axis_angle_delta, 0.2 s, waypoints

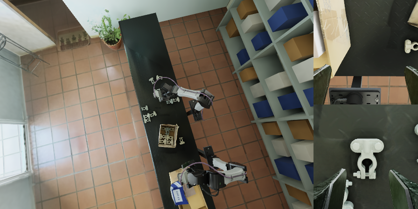R 287 -419 69, 57 0 -82, 0 -100 0, 50. L 277 175 329, 52 1 -85, -1 -100 -1, 87. Camera 411 -145 1331, -4 -17 -98, -97 25 0

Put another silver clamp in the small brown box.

right position: 0.0 0.0 0.0; rotation: 0.05 -0.99 0.13 0.1; gripper: 5.1
left position: 0.0 0.0 0.0
